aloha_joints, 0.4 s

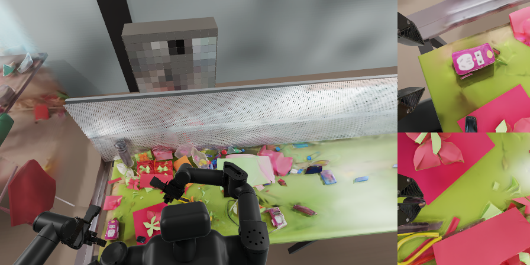R joints -73 -11 84 -90 -111 64 -45, 369 130 71, 16 29 -94, 88 -48 0, 9. L joints 103 59 102 -140 95 79 3, 144 454 149, 3 -1 -100, -30 -95 0, 65. Camera -117 -53 1264, 63 -2 -77, -7 -100 -3
[1.805, 1.025, 1.775, -2.436, 1.665, 1.383, 0.049, 0.60, -1.277, -0.188, 1.473, -1.578, -1.945, 1.120, -0.789, 0.08]

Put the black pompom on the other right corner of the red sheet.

[1.805, 1.025, 1.775, -2.436, 1.665, 1.383, 0.049, 0.61, -1.235, -0.121, 1.509, -1.540, -1.863, 1.084, -0.754, 0.05]
